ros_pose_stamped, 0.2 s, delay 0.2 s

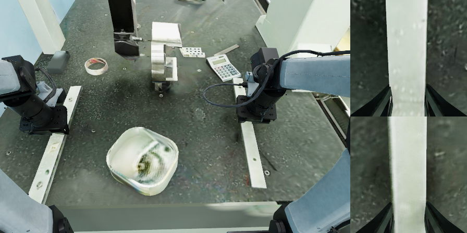R 338 -230 47, 27 -3 -96, -12 -99 0, 38. L 308 327 34, 22 -2 -98, 4 -100 3, 40. Camera -66 21 553, 63 -5 -77, -3 -100 4
right_pose: {position: {x: 0.3377, y: -0.2305, z: 0.0468}, orientation: {x: 0.989, y: -0.058, z: 0.136, w: 0.007}}
right_gripper: {position: 0.0379}
left_pose: {position: {x: 0.3080, y: 0.3269, z: 0.0338}, orientation: {x: 0.994, y: 0.021, z: 0.109, w: 0.011}}
left_gripper: {position: 0.0397}

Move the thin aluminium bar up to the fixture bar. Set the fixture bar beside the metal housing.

right_pose: {position: {x: 0.3399, y: -0.1695, z: 0.0565}, orientation: {x: 0.987, y: -0.019, z: 0.160, w: 0.003}}
right_gripper: {position: 0.0000}
left_pose: {position: {x: 0.3321, y: 0.3272, z: 0.0600}, orientation: {x: 0.981, y: -0.112, z: 0.153, w: 0.026}}
left_gripper: {position: 0.0000}
